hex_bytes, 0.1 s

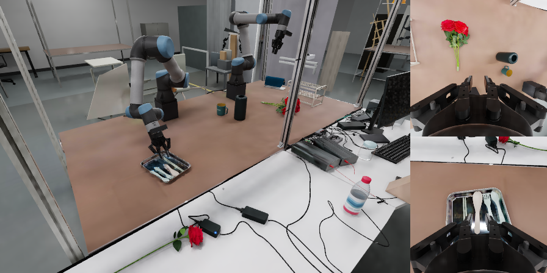R -231 688 965, 37 82 -44, -77 0 -64, 30. L 577 278 1866, -22 96 -17, -76 -28 -59, 28. Camera 777, 0 51 86, 100 1 0

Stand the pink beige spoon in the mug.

7EF7FE829800800800A64800800800800800800AA8
